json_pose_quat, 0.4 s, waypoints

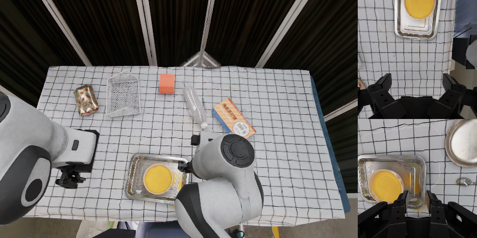R 326 -76 167, -1 19 -98, -7 -98 -19, 30. L 324 240 291, -4 1 -100, -100 1 4, 85. Camera 246 -22 855, 37 0 -93, 3 -100 1
{"right": {"position": [0.326, -0.076, 0.167], "rotation": [0.096, -0.995, 0.034, 0.009], "gripper": 0.030}, "left": {"position": [0.324, 0.240, 0.291], "rotation": [0.013, 0.704, -0.710, -0.018], "gripper": 0.085}}

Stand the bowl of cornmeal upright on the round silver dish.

{"right": {"position": [0.330, -0.013, 0.102], "rotation": [0.116, -0.975, -0.190, 0.026]}}
